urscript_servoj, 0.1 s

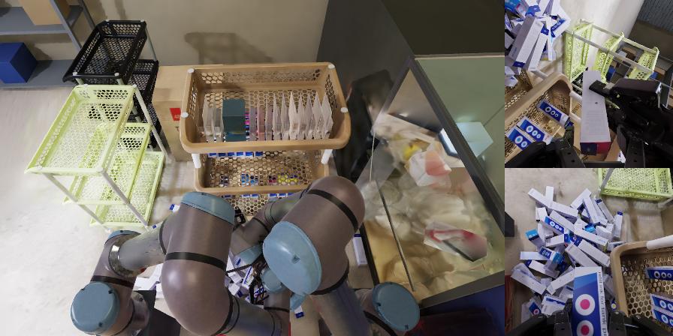R joints 138 -56 120 -167 -96 142, 305 103 -55, 23 9 -97, 97 -9 22, 41. L joints -7 -46 110 -83 -46 -106, 277 29 -20, 77 59 -24, -14 53 84, 60. Camera -114 -22 1028, 56 0 -83, -1 -100 -1
servoj([2.4049, -0.9714, 2.0906, -2.9180, -1.6813, 2.4838]) # right
rq_move(137) # right
servoj([-0.1243, -0.8037, 1.9163, -1.4451, -0.8068, -1.8546]) # left
rq_move(81) # left

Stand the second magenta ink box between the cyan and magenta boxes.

servoj([2.4012, -0.9885, 2.0581, -2.8719, -1.6799, 2.4801]) # right
rq_move(255) # right
servoj([-0.1413, -0.8372, 1.8999, -1.3939, -0.8236, -1.8625]) # left
rq_move(82) # left
